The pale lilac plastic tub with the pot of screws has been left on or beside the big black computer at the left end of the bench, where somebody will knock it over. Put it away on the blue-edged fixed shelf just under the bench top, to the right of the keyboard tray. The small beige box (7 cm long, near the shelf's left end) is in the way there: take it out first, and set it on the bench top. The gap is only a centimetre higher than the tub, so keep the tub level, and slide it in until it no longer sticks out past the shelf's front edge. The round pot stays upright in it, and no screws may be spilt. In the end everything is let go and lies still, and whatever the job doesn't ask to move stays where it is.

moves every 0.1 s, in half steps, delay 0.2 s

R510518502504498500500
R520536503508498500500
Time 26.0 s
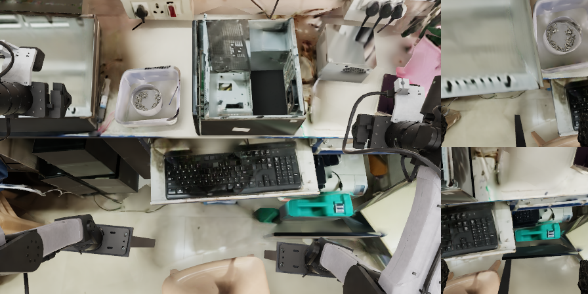C572 R580654309504589545600501491094 L403653328505588547600499491094

R536566508516494499500
R547574514530492497500
R557584525540486496493
R564588537548482494493
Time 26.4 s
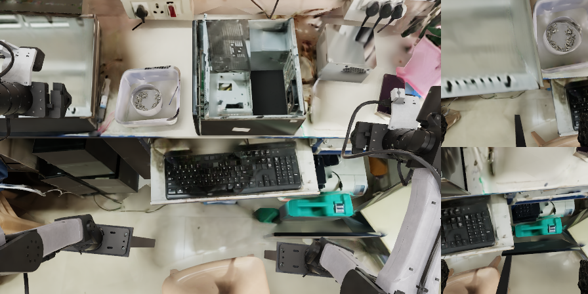C572 R584668307503590543599502489094 L403653328505588547600499491094

R570588549552480492493
R572588553555478488500
R572582557559476487495
R576580557559476485500
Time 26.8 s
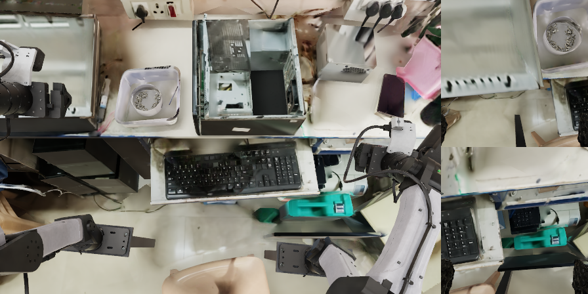C572 R594690306499584554599507490085 L403653328505588547600499491094

R580584556557476484495
R580586554557476484500
R574570551555478482500
R568556549553478480500
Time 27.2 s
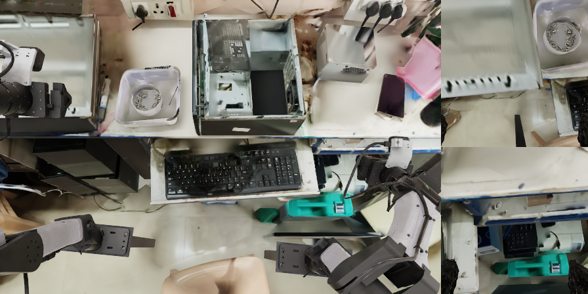C572 R605712309496574567599510495079 L403653328505588547600499491094

R556526545547480478500
R544508538539482480500
R527488527531486483500
R513480521523488487500
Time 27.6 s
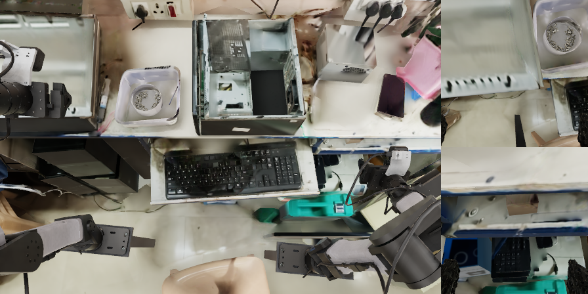C572 R614725313495563578600507501079 L403653328505588547600499491094

R505480514516492493500
R500486508512492497500
R498490506510494498500
R496492504508494500500
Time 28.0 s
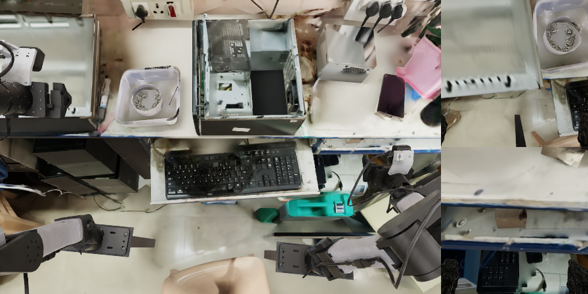C572 R616723315496558581600501504079 L403653328505588547600499491094

R496496502506496500500
R496498500
hold
hold
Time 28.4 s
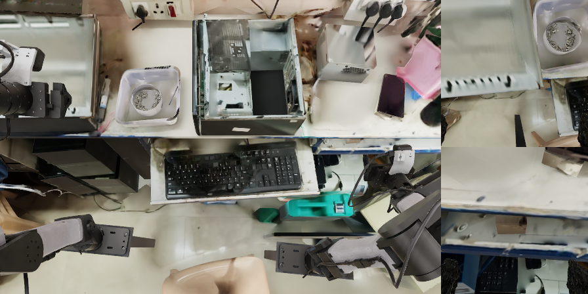C572 R616722316494555583600501506079 L403653328505588547600499491094

R498504498
hold
hold
hold
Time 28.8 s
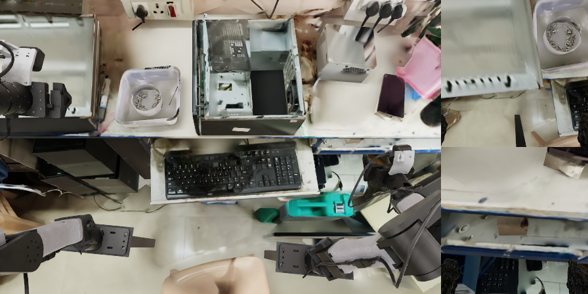C572 R615722316494555583600501507079 L403653328505588547600499491094

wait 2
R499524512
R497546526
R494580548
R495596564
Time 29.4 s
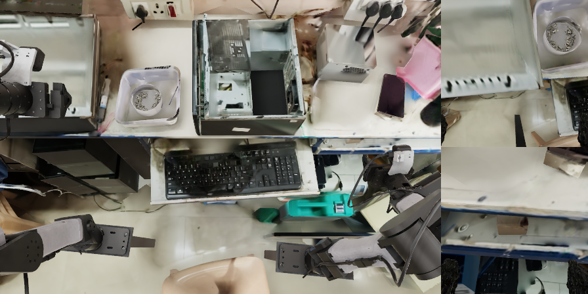C572 R615725316493555583600501507079 L403653328505588547600499491094

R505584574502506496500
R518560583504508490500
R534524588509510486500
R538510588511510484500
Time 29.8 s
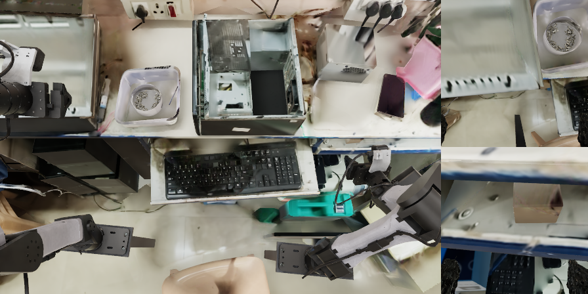C572 R609745323487558580599508511079 L403653328505588547600499491094

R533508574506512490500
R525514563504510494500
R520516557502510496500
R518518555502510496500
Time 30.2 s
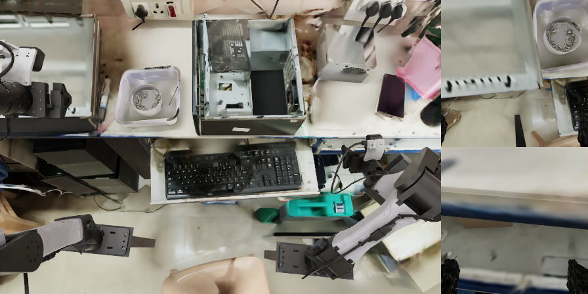C572 R611748334490556582599503511079 L403653328505588547600499491094

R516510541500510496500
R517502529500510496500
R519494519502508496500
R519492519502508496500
